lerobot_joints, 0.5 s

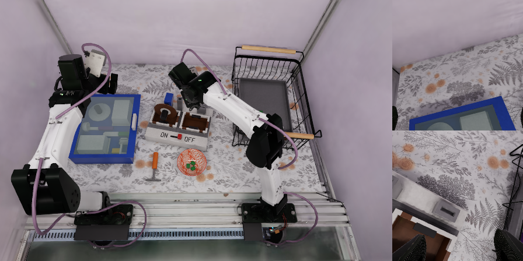R joints 44 118 115 -63 31 15, 409 -41 214, 60 -15 -79, 24 -90 35, 51. L joints 3 78 71 -22 6 16, 427 306 307, 88 -7 -47, -18 -97 -19, 94. Camera -165 8 937, 50 -4 -87, -2 -100 4
{"right_j1.pos": 44.1, "right_j2.pos": 117.8, "right_j3.pos": 114.7, "right_j4.pos": -62.9, "right_j5.pos": 31.4, "right_j6.pos": 15.2, "right_grip.pos": 55, "left_j1.pos": 2.9, "left_j2.pos": 78.4, "left_j3.pos": 71.5, "left_j4.pos": -21.5, "left_j5.pos": 6.4, "left_j6.pos": 16.1, "left_grip.pos": 100}

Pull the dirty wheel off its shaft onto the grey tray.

{"right_j1.pos": 53.2, "right_j2.pos": 123.3, "right_j3.pos": 115.5, "right_j4.pos": -52.8, "right_j5.pos": 42.5, "right_j6.pos": 36.0, "right_grip.pos": 56, "left_j1.pos": 2.9, "left_j2.pos": 78.4, "left_j3.pos": 71.5, "left_j4.pos": -21.5, "left_j5.pos": 6.4, "left_j6.pos": 16.1, "left_grip.pos": 100}
